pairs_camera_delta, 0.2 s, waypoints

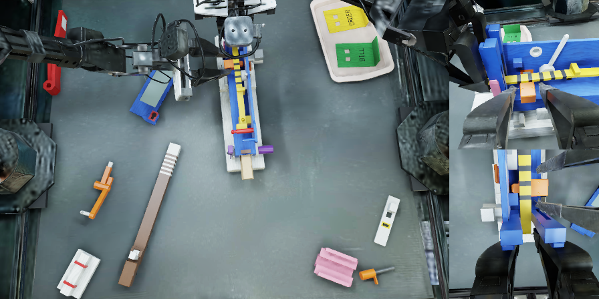R 19 -232 850, 1 45 89, -100 8 -3, 11. L 2 -175 843, 96 -4 27, 9 98 -18, 24. Camera 874, -1 -24 -97

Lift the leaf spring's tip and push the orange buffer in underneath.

R: grip=-11 | L: position x=-2 y=+2 z=+3 rotation rx=+0.0 ry=-0.3 rz=-0.1 grip=-1
